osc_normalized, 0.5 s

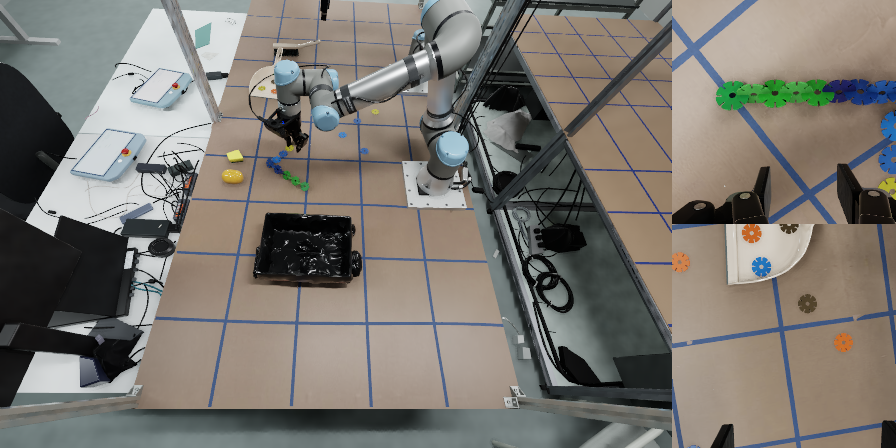R 495 -238 373, 9 -6 -99, -13 -99 5, 88. L 596 332 174, 0 0 -100, 82 -57 0, 44. Camera 460 1130 1018, -3 -48 -88, -100 -1 5

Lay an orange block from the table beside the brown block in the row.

[0.598, 0.284, -0.467, -0.001, 0.062, 0.525, -1.00, -0.001, 0.002, 0.000, 0.000, 0.000, 0.000, 0.00]
